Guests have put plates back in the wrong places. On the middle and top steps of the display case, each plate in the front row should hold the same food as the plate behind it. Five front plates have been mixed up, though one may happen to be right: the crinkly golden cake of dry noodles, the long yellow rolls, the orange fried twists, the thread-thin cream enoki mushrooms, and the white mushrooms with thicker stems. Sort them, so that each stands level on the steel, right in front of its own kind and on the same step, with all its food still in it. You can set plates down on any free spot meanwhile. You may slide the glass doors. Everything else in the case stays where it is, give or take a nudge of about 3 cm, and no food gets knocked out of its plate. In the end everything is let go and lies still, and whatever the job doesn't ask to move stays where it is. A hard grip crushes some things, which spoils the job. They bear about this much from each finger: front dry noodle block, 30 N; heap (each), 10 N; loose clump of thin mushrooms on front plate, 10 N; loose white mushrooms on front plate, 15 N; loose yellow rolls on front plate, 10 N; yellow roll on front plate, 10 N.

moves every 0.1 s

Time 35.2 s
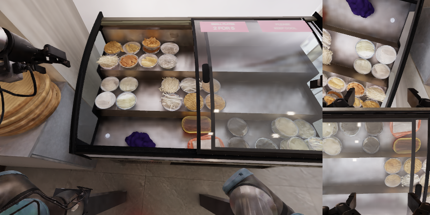C560 R613577310500589546400498504088 L408585340505589545403515480087

L595537551498478487500
L603542547498477487500
L609547543498476486500
L615553537498476486500
L589542526499482489500
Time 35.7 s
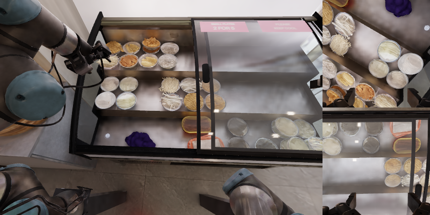C560 R613577310500589546400498504088 L438598354506589544414527458087

L592545520499482489500
L596549515499481489500
L606557511499479488500
L614564505498477487500
L589551502499482489500
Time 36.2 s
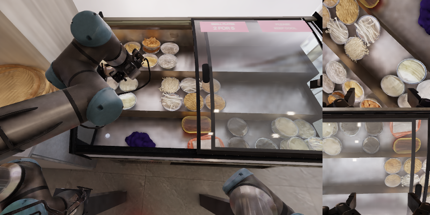C560 R613577310500589546400498504088 L468613359508589545428536441087

L589554496499482489500
L589557491499482489500
L595563485499481488500
L598568480499480487500
L596569475499480487500
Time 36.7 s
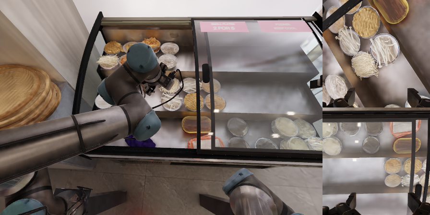C560 R613577310500589546400498504088 L496631356510589545446543428087

L591569471498481488500
L583566469498482488500
L575562468498484489500
L565557468499485490500
L556550470499487491500
